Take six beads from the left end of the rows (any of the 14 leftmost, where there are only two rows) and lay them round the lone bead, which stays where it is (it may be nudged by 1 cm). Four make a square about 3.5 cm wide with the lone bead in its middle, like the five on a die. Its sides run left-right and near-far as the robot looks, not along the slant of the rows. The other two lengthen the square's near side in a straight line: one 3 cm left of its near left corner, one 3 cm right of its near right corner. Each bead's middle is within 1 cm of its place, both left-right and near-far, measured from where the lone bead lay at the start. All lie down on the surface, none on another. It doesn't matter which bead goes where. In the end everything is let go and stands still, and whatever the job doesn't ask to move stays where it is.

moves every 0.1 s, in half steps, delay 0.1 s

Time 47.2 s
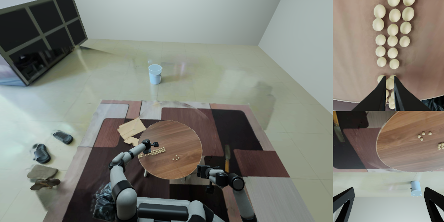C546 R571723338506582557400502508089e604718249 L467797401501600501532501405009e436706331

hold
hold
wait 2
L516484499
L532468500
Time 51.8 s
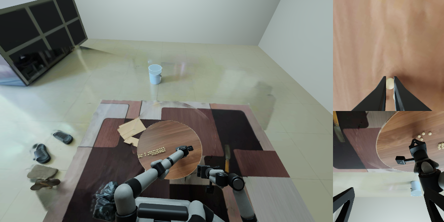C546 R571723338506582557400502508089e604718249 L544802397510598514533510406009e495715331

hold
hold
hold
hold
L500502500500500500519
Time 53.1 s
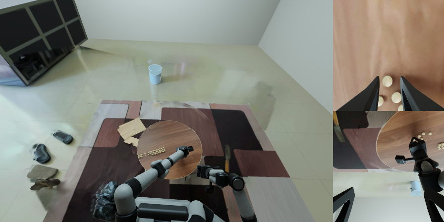C546 R571723338506582557400502508089e604718249 L545802397510599514532510406026e494714331

L492466502
L484448503
L453456511502498504500e429514516
L424474511e417520517
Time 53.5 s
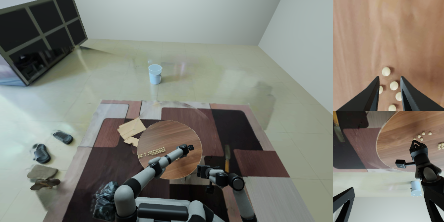C546 R571723338506582557400502508089e604718249 L544794397511598514532510406026e488714333

L420494501494498504500
L416502501494498504500
L422498503496498504500
L424500499494500504500
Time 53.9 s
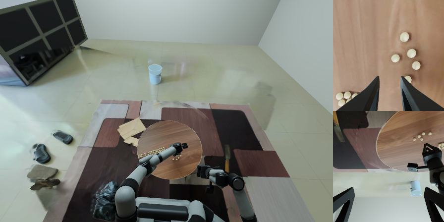C546 R571723338506582557400502508089e604718249 L530792398509599513532509406026e473716335

L446504497
L446502499
L442500493494500500500
L426502496492500502500
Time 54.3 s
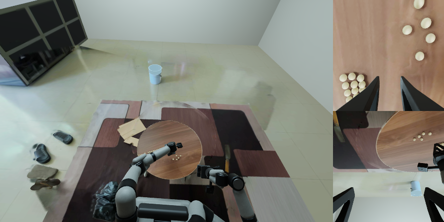C546 R571723338506582557400502508089e604718249 L518791398508599511532508406026e463716336

L442504499496498504500
L448504497496500502500
L449500493494502500500
L430500496494502502500
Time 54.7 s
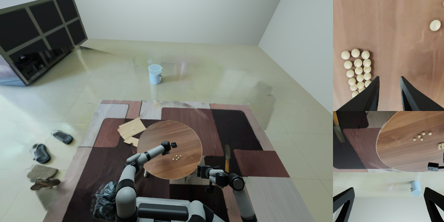C546 R571723338506582557400502508089e604718249 L506792398506600508532505406026e454714335

L442502499
L450504497496500502500
L448502495494502500500
L430500496494502502500
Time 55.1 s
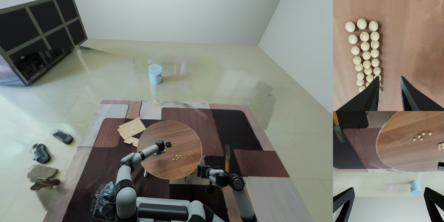C546 R571723338506582557400502508089e604718249 L494792399504600506532504405026e447712334

L442502497496498504500
L450502495494500502500
L449502493494502500500
L430502496
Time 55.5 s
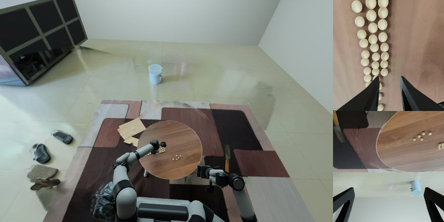C546 R571723338506582557400502508089e604718249 L483792399502600503532502405026e440709333

L424506497496498502500
L442506493494500500500
L456504495
L476504495
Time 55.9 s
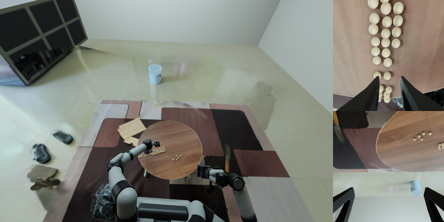C546 R571723338506582557400502508089e604718249 L469792399501600502532501405026e434707330

L482510495
L482514495
L482514493
L478514493496498502500
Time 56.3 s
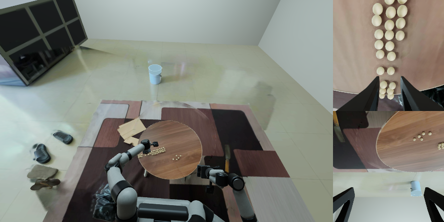C546 R571723338506582557400502508089e604718249 L466793399501600502531501405026e432706329

L486516495
L496516496
L502518496
L504518498
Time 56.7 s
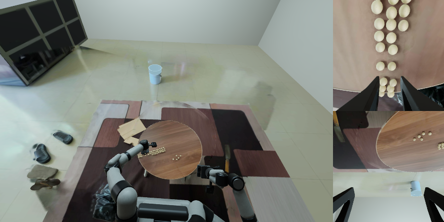C546 R571723338506582557400502508089e604718249 L463795399501600500533500405026e431707329

L502516500
L500514500
L500508500
L500504500
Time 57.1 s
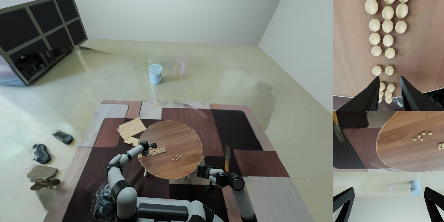C546 R571723338506582557400502508089e604718249 L463798398501600499532499405026e432708329

hold
hold
L502506502500502500490
L502510502500502500490
L502516500500500500494
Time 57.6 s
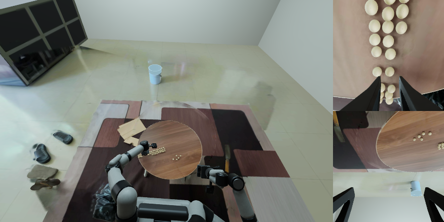C546 R571723338506582557400502508089e604718249 L464798398501600499532499405019e432708329

L500516500
L500514502
L500510504
L500512504
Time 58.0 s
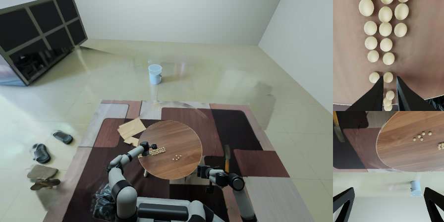C546 R571723338506582557400502508089e604718249 L464801398501600498532498405016e433710329

L500512502
L500508502
L500504504
L498500504
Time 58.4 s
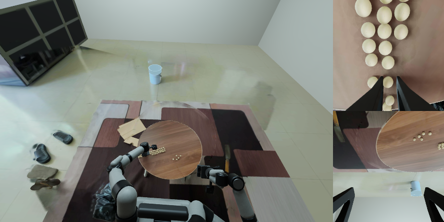C546 R571723338506582557400502508089e604718249 L464803398501600498532498405016e434711329

hold
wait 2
L500500502502500500490
L500500502500500500490
hold
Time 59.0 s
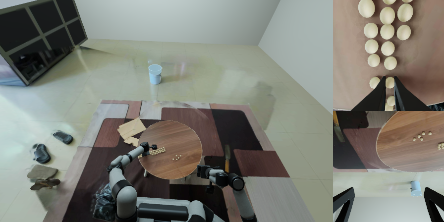C546 R571723338506582557400502508089e604718249 L464803398501600499532499405010e434711329

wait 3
L500478500
L500456500
L500462500
L498484498
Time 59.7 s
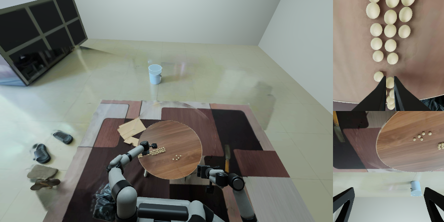C546 R571723338506582557400502508089e604718249 L464798400501600501531501405009e433709329

L499506488
L501508486
L501506486
L499506488
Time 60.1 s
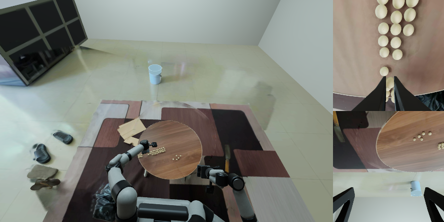C546 R571723338506582557400502508089e604718249 L464797400500600501531501405009e433708330

L502504492
L500502496
hold
hold
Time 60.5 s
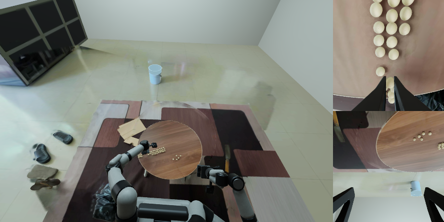C546 R571723338506582557400502508089e604718249 L464797399500600500532500405009e433708329

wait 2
L518484497502504500500
L534466496502506500500
L556468497504512500500
L566472502506514500500
L572484498506516498500
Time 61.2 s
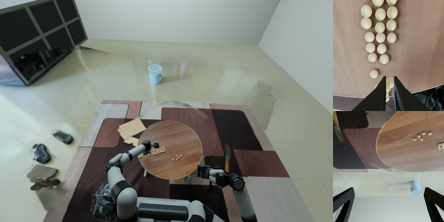C546 R571723338506582557400502508089e604718249 L470793397500600500527500404009e433706330

L572490498508516498500
L572494498508518500500
L576496501508520502500
L555494507508514500500
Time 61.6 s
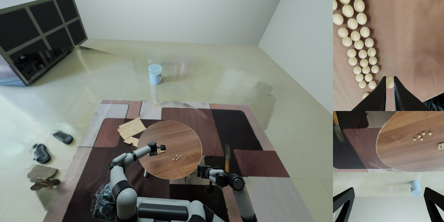C546 R571723338506582557400502508089e604718249 L484793394502600501516501401009e437707331

L553490507510514499500
L555494507510518501500
L574494502510522499500
L560490504508518498500
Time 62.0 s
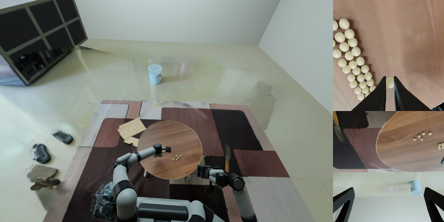C546 R571723338506582557400502508089e604718249 L496793392503600504505503400009e442708333

L551492507508516500500
L555496507510518501500
L576496501510522499500
L558492503508516498500
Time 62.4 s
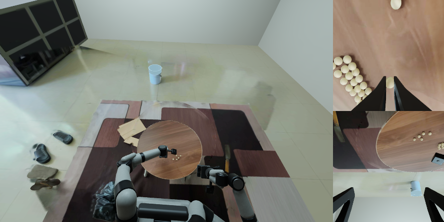C546 R571723338506582557400502508089e604718249 L507793391505600506494507400009e447708334

L551492507508516500500
L556496507510518501500
L576496501510520499500
L562492500508516498500
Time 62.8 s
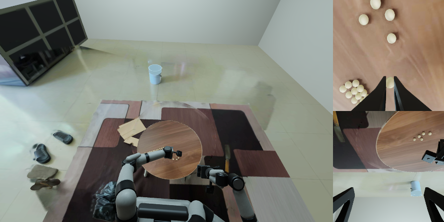C546 R571723338506582557400502508089e604718249 L519792390506599510482510402009e454709335

L552496503506514500500
L556502503506514502500
L572500498506516500500
L580504493506518498500
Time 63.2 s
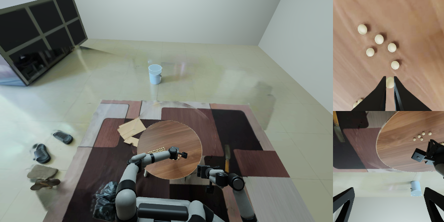C546 R571723338506582557400502508089e604718249 L530792390507599512473514405009e462710336

L562512496506512498500
L546514497504508500500
L530520500504506500500
L518522505504504500500
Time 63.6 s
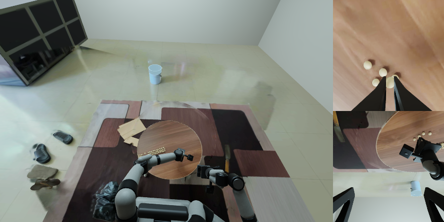C546 R571723338506582557400502508089e604718249 L541795388509599512466515407009e470712335

L510520505
L506516508
L507506510
L507504510
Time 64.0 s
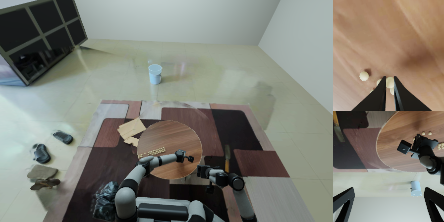C546 R571723338506582557400502508089e604718249 L543799387509599512466514407009e473714335

L505506510
L503508510
L503508510
L503508512
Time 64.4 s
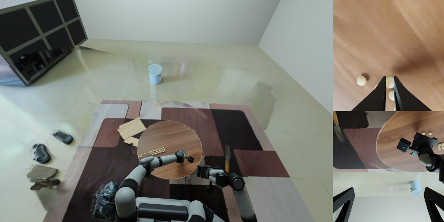C546 R571723338506582557400502508089e604718249 L543801387509599512465514407009e473715334

L505504512
L505500510
L505496510
L505496510
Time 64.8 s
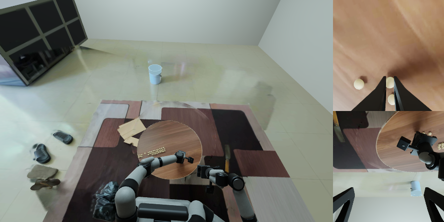C546 R571723338506582557400502508089e604718249 L543803387509599512465514407009e474716334

L505496512
L503496512
L502496506
L500498504
L500498504
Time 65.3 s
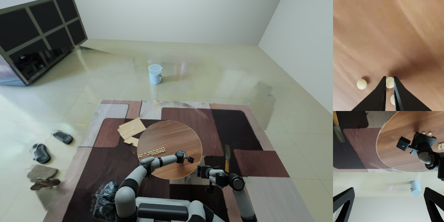C546 R571723338506582557400502508089e604718249 L543803387509599513465516408009e474716334

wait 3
L500498502500502500519
L500500500500502500519
L498500500500500500512
hold
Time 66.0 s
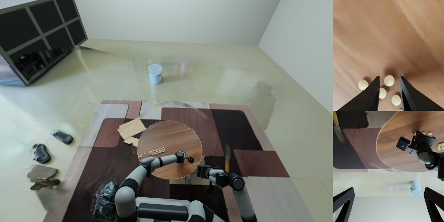C546 R571723338506582557400502508089e604718249 L544802388510599514464516408026e474716334

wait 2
L500494500
L500486500
L492466500500498500500
L484448501498494502500
L456458505496490502500
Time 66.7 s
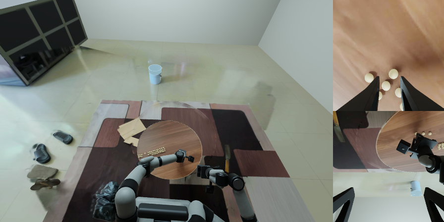C546 R571723338506582557400502508089e604718249 L543798389510598515465518408026e472714335

L432476508494488502500
L422490511494486502500
L421496511492482502500
L426496510492482500500
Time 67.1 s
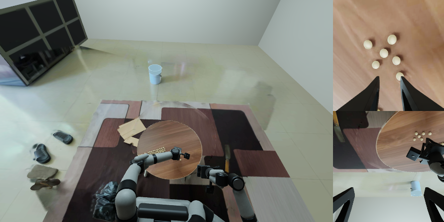C546 R571723338506582557400502508089e604718249 L531793391508599514472516405026e463710336

L426498508492482500500
L446500503494486502500
L446500503494486502500
L442498503494482498500
